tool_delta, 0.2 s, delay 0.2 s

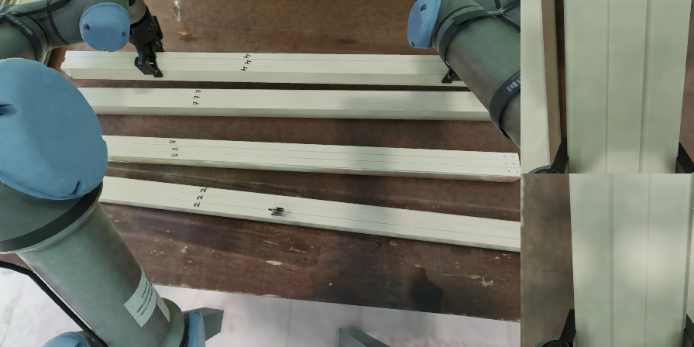R 388 709 495, 0 100 -1, -7 -1 -100, 54. L -311 705 545, 1 100 -1, 7 1 100, 54. Camera 783, -7 94 33, 100 8 0

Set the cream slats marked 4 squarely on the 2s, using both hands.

R500510485501500500460 L500489486500500500459
